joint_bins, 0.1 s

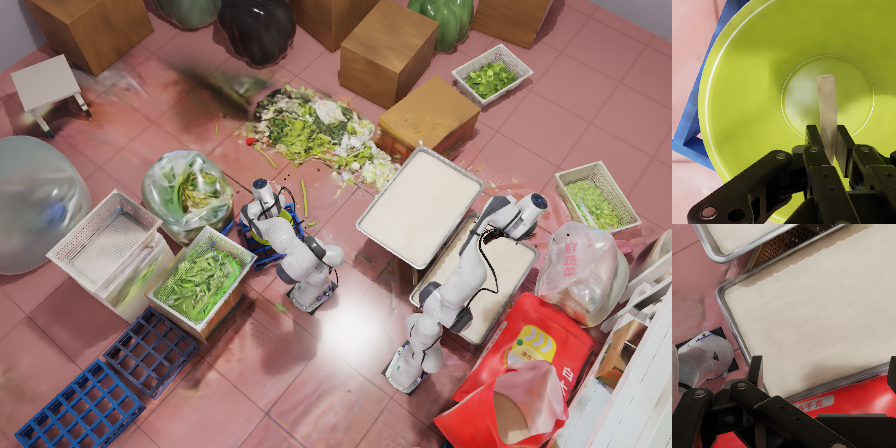R joints -30 -6 23 -71 14 59 111, 428 -278 623, -10 19 -98, 91 -37 -17, 88. L joints 42 -37 41 -158 25 119 63, 47 627 194, 0 -11 -99, 4 99 -11, 15. Camera -732 -401 2611, 36 29 -89, 64 -77 1

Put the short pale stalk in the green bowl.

128 128 128 128 128 128 128 255 128 128 127 128 128 128 128 0
